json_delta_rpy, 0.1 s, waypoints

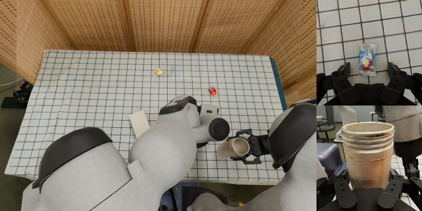R 251 -316 148, -14 94 -30, 99 15 0, 63. L 377 -205 38, 30 -2 -95, -10 -99 -2, 68. Camera 149 -17 863, 36 1 -93, 5 -100 1

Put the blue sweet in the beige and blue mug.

{"right": {"position": {"x": 0.1, "y": 0.0, "z": 0.4}, "rotation": {"roll": -0.3, "pitch": 0.2, "yaw": 0.3}, "grip": 0.28}, "left": {"position": {"x": 1.0, "y": 1.1, "z": -12.8}, "rotation": {"roll": -0.7, "pitch": -0.3, "yaw": 0.4}}}
